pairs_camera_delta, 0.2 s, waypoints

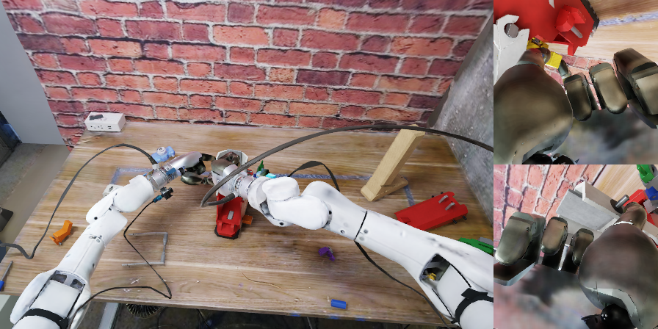R -35 17 910, 17 -25 95, 98 17 -13, 82, tips -11 -116 249, -11 -217 249, 12 -136 156, 36 -137 150, 50 -146 133. L -86 34 996, 79 43 44, 9 -79 61, 14, tips -37 159 225, -37 183 224, -16 150 130, 6 152 125, 21 163 111. Camera 880, 0 -68 -74

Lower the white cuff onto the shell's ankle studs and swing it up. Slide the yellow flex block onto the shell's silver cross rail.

R: position x=-2 y=+3 z=+0 rotation rx=-0.3 ry=-0.2 rz=-0.2 grip=-43 thumb thumb_x=+0 thumb_y=+0 thumb_z=+0 index index_x=+0 index_y=+0 index_z=+0 middle middle_x=+0 middle_y=+0 middle_z=+0 ring ring_x=+0 ring_y=+0 ring_z=+0 | L: position x=+2 y=+1 z=-1 rotation rx=+0.0 ry=+0.1 rz=+0.1 grip=-14 thumb thumb_x=+0 thumb_y=+0 thumb_z=+0 index index_x=+0 index_y=+0 index_z=+0 middle middle_x=+0 middle_y=+0 middle_z=+0 ring ring_x=+0 ring_y=+0 ring_z=+0
